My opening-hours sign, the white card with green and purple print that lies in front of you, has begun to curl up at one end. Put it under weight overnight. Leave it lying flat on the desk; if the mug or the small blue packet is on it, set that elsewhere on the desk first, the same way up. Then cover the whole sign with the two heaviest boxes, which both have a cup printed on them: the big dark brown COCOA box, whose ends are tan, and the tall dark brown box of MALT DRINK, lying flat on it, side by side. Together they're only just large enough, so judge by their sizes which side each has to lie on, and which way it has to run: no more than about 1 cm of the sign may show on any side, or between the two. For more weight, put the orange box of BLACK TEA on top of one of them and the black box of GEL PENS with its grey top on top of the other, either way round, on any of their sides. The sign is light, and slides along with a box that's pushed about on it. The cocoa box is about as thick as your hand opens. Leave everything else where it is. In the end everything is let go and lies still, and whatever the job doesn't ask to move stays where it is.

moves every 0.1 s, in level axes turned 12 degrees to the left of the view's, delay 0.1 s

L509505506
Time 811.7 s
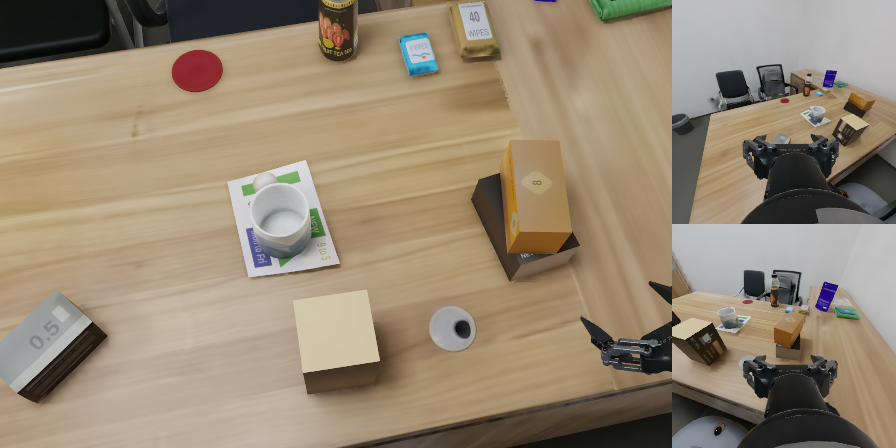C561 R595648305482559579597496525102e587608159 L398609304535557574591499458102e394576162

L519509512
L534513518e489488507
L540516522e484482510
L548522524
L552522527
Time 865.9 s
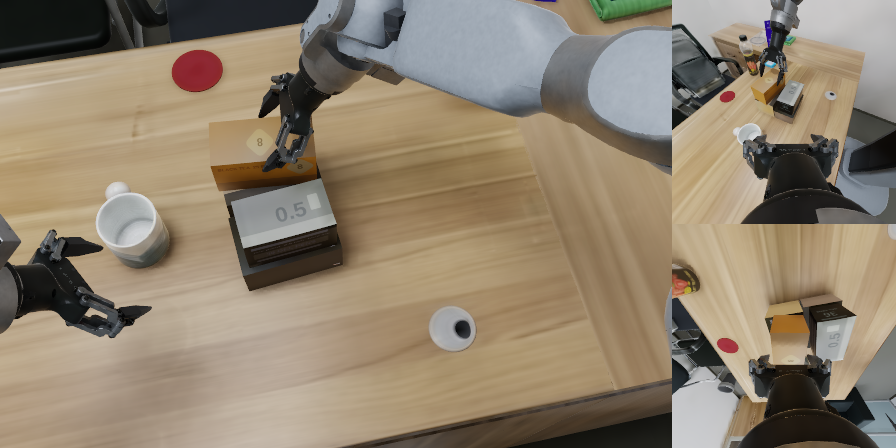C561 R494648384451587504491499400088e577545312 L448634336550582529551500414101e373525245

R514468497500500500500
R518472495500499498500
R532478489499499494508
R543483485499500492508
R550487482499500491512
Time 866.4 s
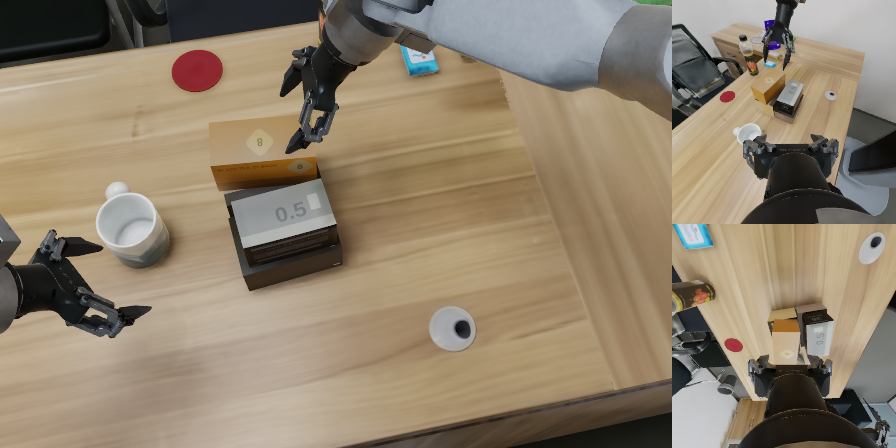C561 R506635381456590503491499400094e585536307 L448634336550582529551500414101e373525245

R550490480499500491508
R544492482499500492505
R538493484499500493500
R528494488499500495500
R522495491499500497500
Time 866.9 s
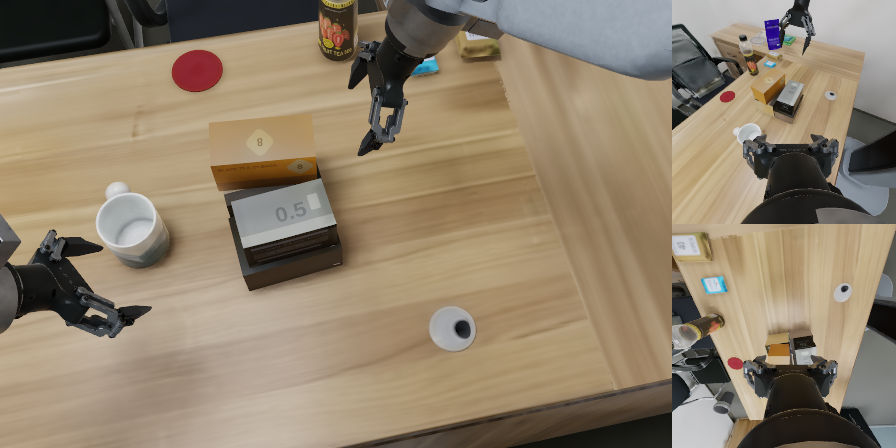C561 R526630374468595502491499400102e595526301 L448634336550582529551500414101e373525245

R512498495
R505500497
R501501498
R501501499
R502501499
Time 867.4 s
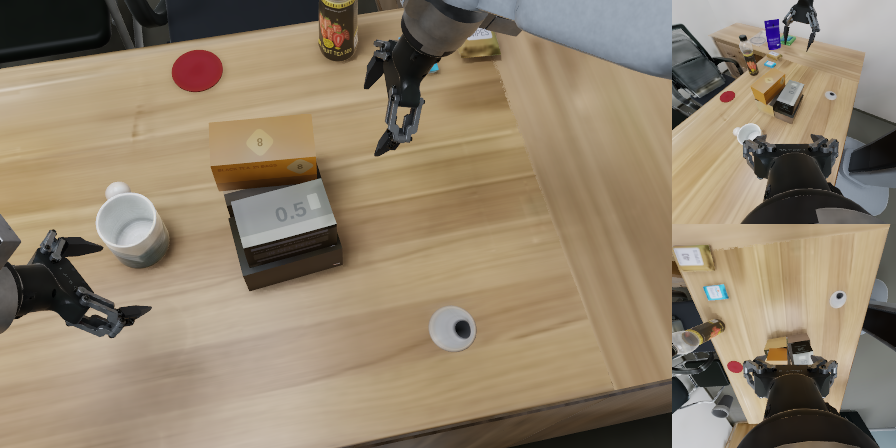C561 R529629373469595502491499400102e597524299 L448634336550582529551500414101e373525245

R502501499
hold
hold
hold
hold
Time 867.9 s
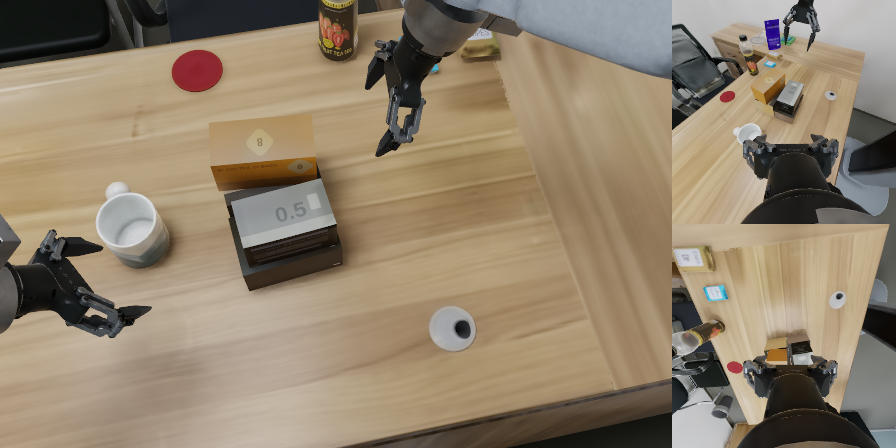C561 R529630372469595502491499400102e597524299 L448634336550582529551500414101e373525245

hold
hold
hold
hold
hold
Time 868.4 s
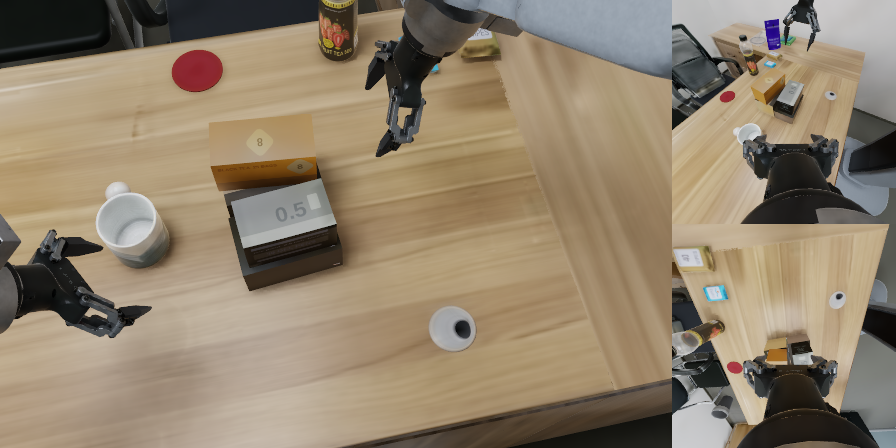C561 R529630372469595502491499400102e597524299 L448634336550582529551500414101e373525245

done
